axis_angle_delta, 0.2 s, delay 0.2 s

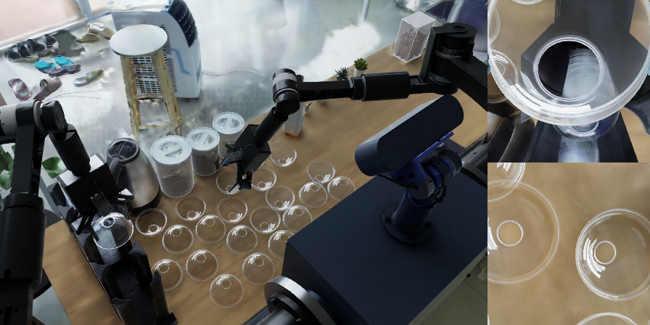R 536 -67 156, 34 29 -90, 91 -36 22, 83. L 505 296 280, -2 -5 -100, -7 100 -4, 74. Camera -120 393 1114, 53 -42 -74, -62 -79 0

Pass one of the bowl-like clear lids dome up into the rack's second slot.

right position: 0.1 -0.4 -0.9; rotation: -0.81 -0.21 0.55 12.0; gripper: 8.4
left position: -0.1 0.7 -0.3; rotation: 0.69 -0.05 -0.73 5.9; gripper: 7.4
